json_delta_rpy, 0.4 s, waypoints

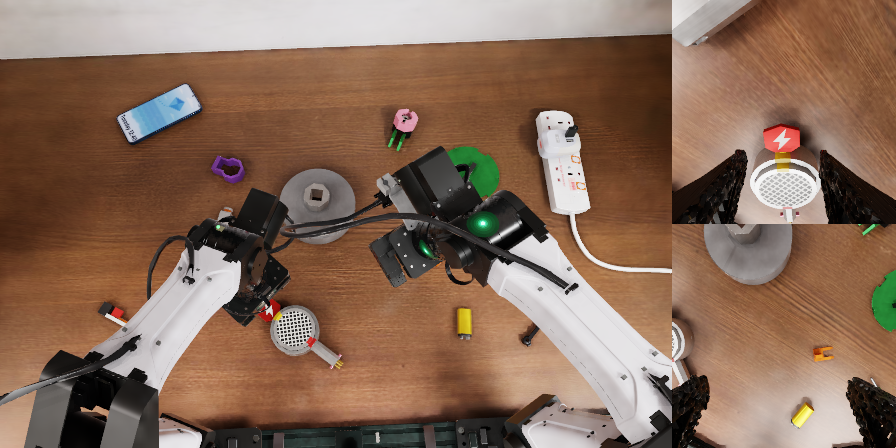R 279 -86 177, 29 18 -94, 51 -86 0, 93. L 231 149 68, 0 0 -100, 71 -70 0, 54. Camera 33 24 906, 35 0 -94, -4 -100 -1

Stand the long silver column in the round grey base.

{"right": {"position": {"x": -0.1, "y": 0.0, "z": -0.1}, "rotation": {"roll": -0.1, "pitch": 0.0, "yaw": 0.0}}, "left": {"position": {"x": 37.2, "y": 44.7, "z": 8.5}, "rotation": {"roll": 0.3, "pitch": 0.3, "yaw": -31.1}, "grip": 0.66}}
